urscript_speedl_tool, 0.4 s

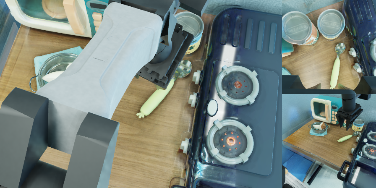R 13 678 321, 15 95 27, 87 0 -50, 40. Camera 756, 0 92 40, 100 0 0

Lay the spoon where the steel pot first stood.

speedl(in_tool([0.016, 0.014, 0.005, -0.04, -0.01, 0.15]), a=5)
rq_move(114)
